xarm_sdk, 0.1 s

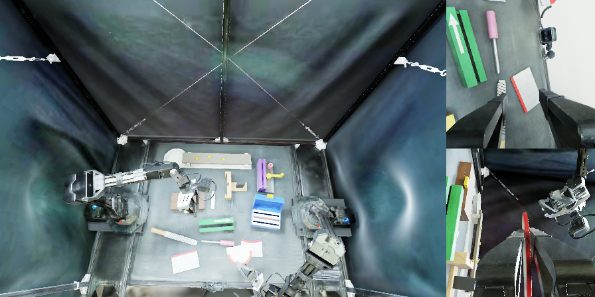R -222 -78 164, 54 84 6, -15 2 99, 4. L -29 101 262, -54 -39 -74, -83 11 55, 31. Camera -218 -1 1239, 44 -1 -90, 2 -100 2
right.set_servo_cartesian([-222.3, -77.6, 164.3, 86.5, 7.8, 147.0])
right.set_gripper_position(51)
left.set_servo_cartesian([-29.5, 100.6, 261.9, 143.7, -22.7, -81.6])
left.set_gripper_position(422)

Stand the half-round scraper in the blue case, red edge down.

right.set_servo_cartesian([-188.9, -60.4, 189.2, 84.4, 10.4, 141.2])
right.set_gripper_position(0)
left.set_servo_cartesian([-21.3, 74.4, 252.0, 135.5, -19.9, -79.8])
left.set_gripper_position(406)
